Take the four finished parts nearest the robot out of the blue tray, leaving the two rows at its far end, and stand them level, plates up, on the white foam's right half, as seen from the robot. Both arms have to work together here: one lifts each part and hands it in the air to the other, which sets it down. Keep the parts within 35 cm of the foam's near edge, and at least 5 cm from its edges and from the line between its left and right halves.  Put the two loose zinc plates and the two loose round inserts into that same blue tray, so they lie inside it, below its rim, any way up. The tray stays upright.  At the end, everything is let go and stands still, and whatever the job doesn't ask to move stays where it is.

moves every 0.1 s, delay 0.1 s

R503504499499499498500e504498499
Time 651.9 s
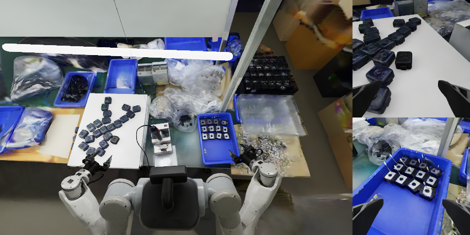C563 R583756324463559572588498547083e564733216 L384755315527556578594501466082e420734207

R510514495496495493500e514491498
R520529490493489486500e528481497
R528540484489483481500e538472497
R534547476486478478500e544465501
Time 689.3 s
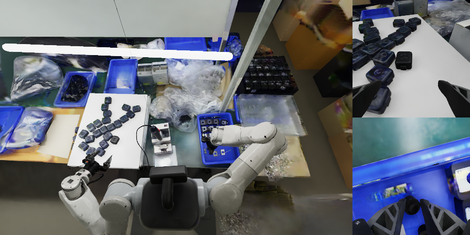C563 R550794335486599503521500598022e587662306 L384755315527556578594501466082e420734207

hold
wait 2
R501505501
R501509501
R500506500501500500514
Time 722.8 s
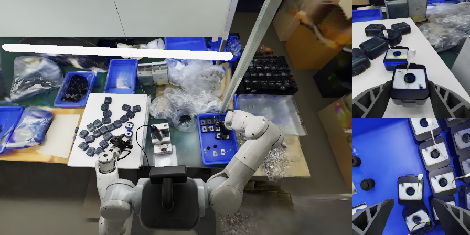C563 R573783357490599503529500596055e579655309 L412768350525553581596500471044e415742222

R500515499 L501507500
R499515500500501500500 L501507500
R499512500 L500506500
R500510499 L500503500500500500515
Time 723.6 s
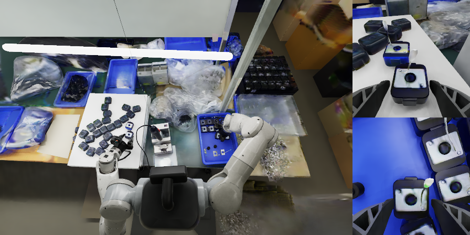C563 R573794357490599504530500595051e579662313 L412771350525553581596500471058e416742221

R499504500500500500479 L500496494
R499500501500500500480 L499495492
R499476501500500500487 L494483475
R499452500500500500487 L489472460
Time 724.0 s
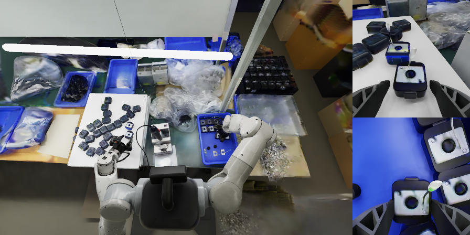C563 R573794356490599503531500595044e578662313 L411768346525553581596499471058e416739217

R483452492500496499487 L501469455501507498500
R466463480499492498490 L515469455502515496500
R457468473498490498490 L518470455502517495500
R459468474498490498490 L517470455502517495500
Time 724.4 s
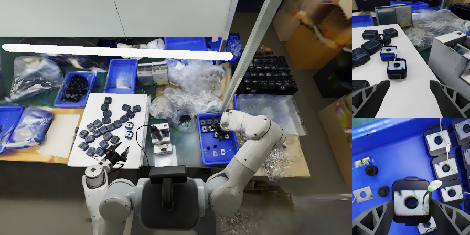C563 R564777351492600501524501597044e577648307 L413755327539549577590495457058e417730204

R458469474498490498490 L517471455501517495500
R458468474498491498490 L517471456501517495500
R458468474498491498490 L512471468502517495500
R458468474499490498490 L507471480502517494500
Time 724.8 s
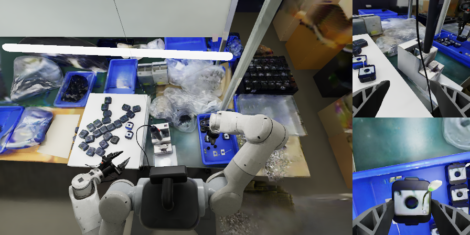C563 R547764340495600497511504599044e571636302 L421742309563543565575489435058e415720196

R458469473499490498490 L503471491502517494500e459480508
R459469473498490498490 L500471498502516495500e452476513
R476481485499494499490 L498487499500509498500
R493494497 L498498500
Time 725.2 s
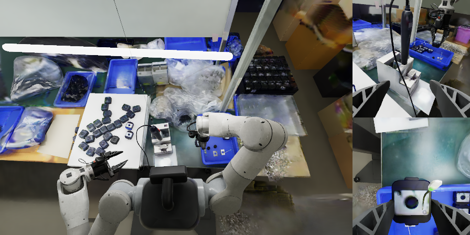C563 R531752330498600494498506600044e564627297 L422730305579536550557486419058e402714199

hold
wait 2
R495501499500499499490e494500503
R480504499500495497490e480501512
R458510495501491494490e461505523
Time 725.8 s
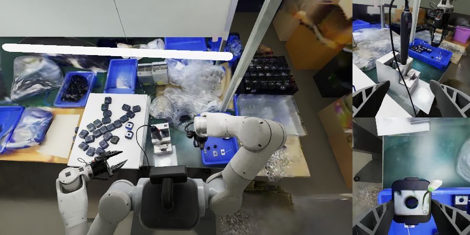C563 R528752330499600494496506600044e560627298 L422730305580536549556486418058e400713200

R438517485500487494490e446511529
R424523466497482496490e438518530
R421526448495481497490e436525526
R427524435493483498490e441528520
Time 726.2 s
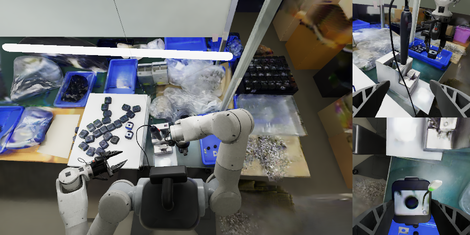C563 R502759321509599494478508597044e540631308 L422730305580536549556486418058e400713200

R443517436493486500490e453525512
R465509456495491501490e472516506
R487503482497496500490e489507502
R497501497
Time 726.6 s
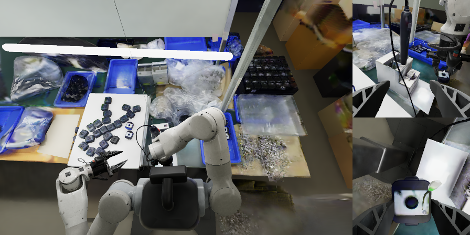C563 R483765300511599488462516591044e523640313 L422730305580536549556486418058e400713200

hold
hold
hold
L501505500e502502499
L505519498499499500500e508506498
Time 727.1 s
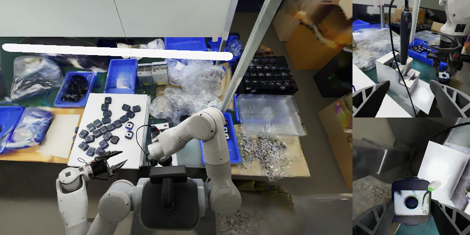C563 R482765300511599487462516591044e522640313 L422730305580536548556486418058e401714200

L512536495497499499500e516511496
L523548493497500499500e523516496
L535554491498502498500e528519497
L548553490499504497500e532520498
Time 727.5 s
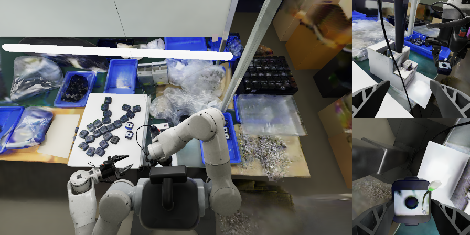C563 R482765300511599487462516591044e522640313 L430747302580537547555483418058e408718198

L558549490500506497500e534521500
L566539492502508496500e535519502
L567528494503508496500e533517504
L561517496504507497500e529513504
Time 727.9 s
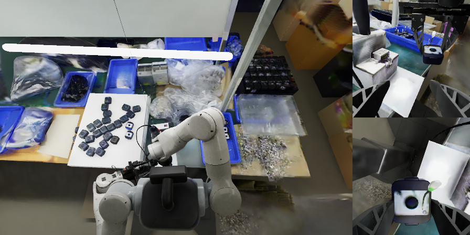C563 R482765300511599487462516591044e522640313 L455767297586534538546481413058e422726198

L549509498505506497500e522509504
L530503500504504498500e513506503
L511501501e505503502
hold
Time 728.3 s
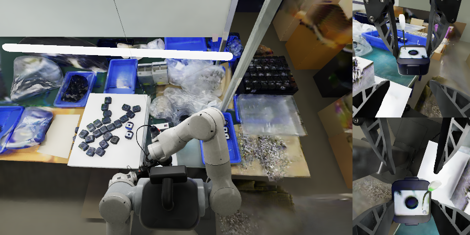C563 R482765300511599487462516591044e522640313 L472771295590529533538484409058e430729199

hold
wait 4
L507495503
L514490505
L517486506e487497499
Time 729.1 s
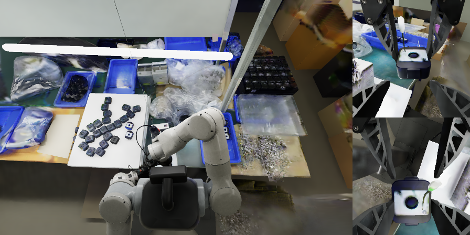C563 R482765300511599487462516591044e522640313 L474770296590529533539485409058e430730200

L516487507e483497500
L510493501499501500472
L503497500500500500472
L500500500500500500485
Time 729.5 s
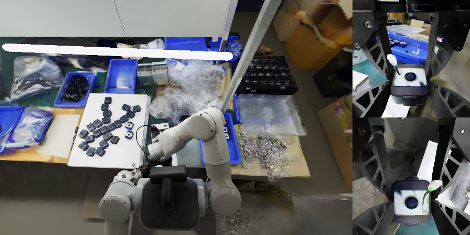C563 R482765300511599487461516591044e522640313 L479766298590529533539485409045e427729200

L500500500500500500488
L500500500500500500488
L500500500500500500488
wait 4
R500500500500500500519
R500500500500500500519
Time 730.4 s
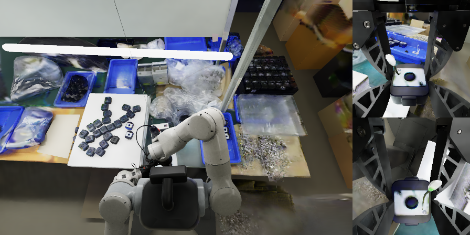C563 R482765300511599487462516591046e522639313 L479766298590529533539485409044e426728199

R497479503501500500512 L481487493
R495459506 L462474485e474476487
R512458516503503504493 L454471491504493499490e483469480
R534466522504506506493e550468476 L453472499507487498490
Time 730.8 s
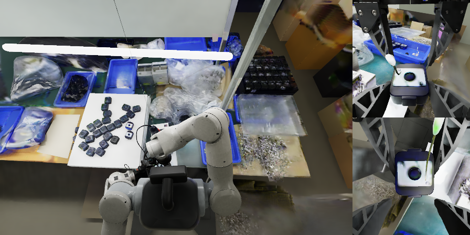C563 R482755301511599487462516591060e528634309 L469758296589527536540485410044e423723196

R544469521503507505500e556471471 L452472501508484498490
R545468522504507504500 L452471502509484498490
R544469522504508505500 L452471501508485497490e506478487
R543469522504508505500 L452472501508485497490e503479489
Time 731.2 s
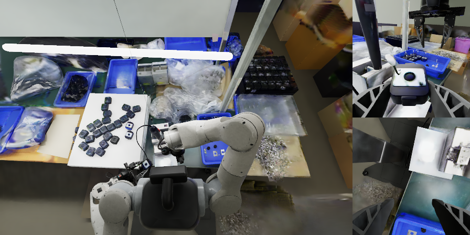C563 R500742310502600491471510595055e550624297 L448745297580516558560494420044e428714189

R543469521503508505500 L452474501506487498490
R543469522504508505500 L451473501505488499490
R524482514503505503500 L472485500503494500490
R506495505 L493498499
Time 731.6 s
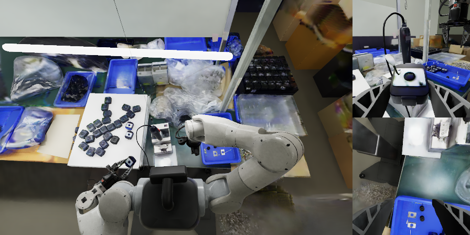C563 R517730317495600495480504598055e570622283 L429734298568508573573500432044e429709186

hold
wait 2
L498505505498498500490e499504502
L492518520495494500490e497515508
L484534538491489500490e494529516
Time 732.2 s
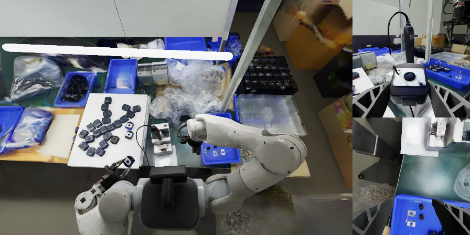C563 R517729318495600495481504598055e572622281 L428736300566510575575498434044e428712188

L477547552488485502490e491537524
L473553558486482506490e491540529
L470551557486482509490e491538533
L470543550488484510490e491533533
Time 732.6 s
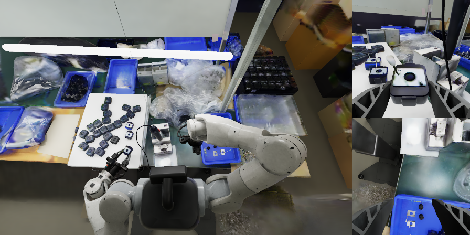C563 R517729318495600495481504598055e572622281 L417757322545530584589493455044e425725197

L474532539491487510490e493524528
L483518523495492507490e496514517
L494506509498497503490e499505506
L499502502
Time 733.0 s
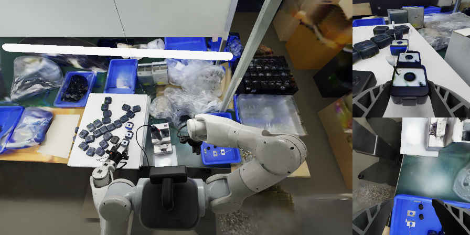C563 R517729318495600495481503598055e572622281 L408768335527544586595500470044e422735207

L499500500
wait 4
R500502505500501502500e501502502
R502508519500502504500e502505509
R508517538501503507500e503511519
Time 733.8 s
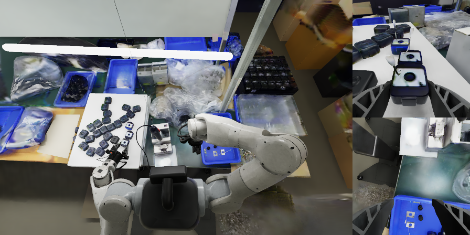C563 R517730320493600496481503598055e572623282 L408768336527544586596500470044e422735207

R518529552502505508500e505517526
R535541558502507507500e505522531
R554553556501507505500e505527533
R574562548501507502500e506531533
